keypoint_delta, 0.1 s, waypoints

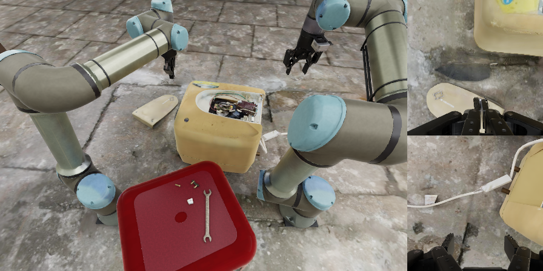R 387 489 717, 0 100 -1, -99 0 -15, 70. L -162 580 822, -1 100 -1, -13 -1 -99, 4. Camera 888, -1 79 61, 100 1 0

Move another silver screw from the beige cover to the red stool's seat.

R501500500495500499504500501 L520440461501500509504499500
